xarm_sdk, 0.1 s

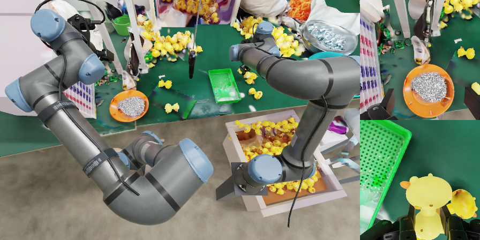R 615 -354 84, 0 0 -100, 57 -82 0, 33. L 376 370 418, 48 1 -88, 2 -100 0, 88. Camera -189 39 1001, 46 1 -89, 1 -100 0
right.set_servo_cartesian([614.9, -354.4, 83.8, 179.9, 0.0, 34.9])
right.set_gripper_position(324)
left.set_servo_cartesian([376.1, 370.1, 418.4, 180.0, -28.4, 0.9])
left.set_gripper_position(850)

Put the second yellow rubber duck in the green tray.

right.set_servo_cartesian([625.6, -265.1, 81.7, 179.9, 0.0, 28.4])
right.set_gripper_position(0)
